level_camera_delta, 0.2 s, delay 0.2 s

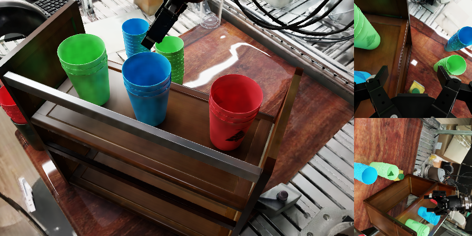R -41 374 485, -49 86 11, 26 2 97, 87. Camera 723, 1 80 60, 100 -1 0

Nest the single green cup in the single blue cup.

R455432430505458543500
